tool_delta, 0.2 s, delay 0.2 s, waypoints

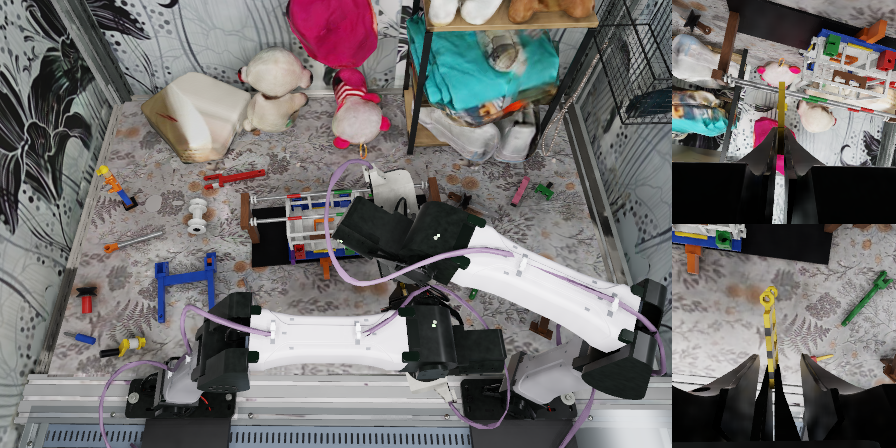R 81 724 339, 0 80 60, 97 -14 19, 34. L 87 773 301, 1 77 63, -96 19 -22, 5. Camera 963, -3 87 49, 100 3 0

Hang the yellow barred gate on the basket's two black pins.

R506518497492503501499 L502497500502499500495
